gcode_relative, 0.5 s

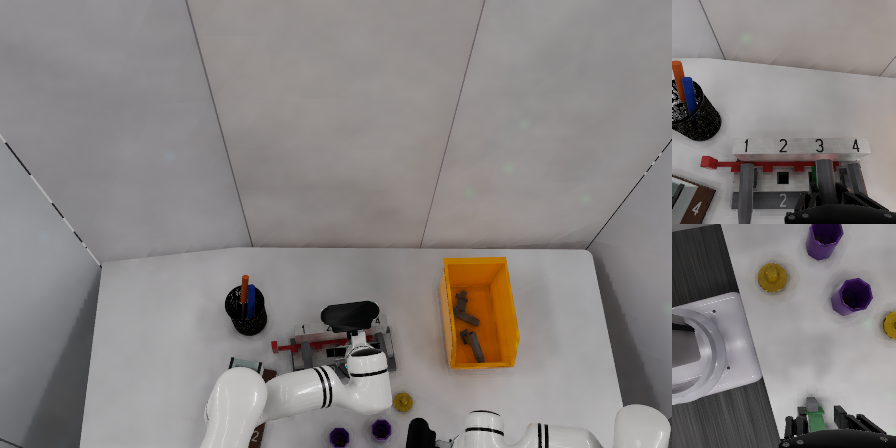R 216 -166 59, 0 0 -100, 97 -24 0, 37. L 442 5 137, 42 2 -91, 8 -100 2, 18. Camera 56 58 1359, 48 -2 -88, -3 -100 0

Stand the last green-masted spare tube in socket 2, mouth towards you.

T1 G91 G1 X0.2 Y-0.3 Z-0.2 A0.0 B0.0 C0.0 S37.6
T2 G91 G1 X4.0 Y-2.2 Z-19.6 A0.0 B0.0 C0.0 S0.0
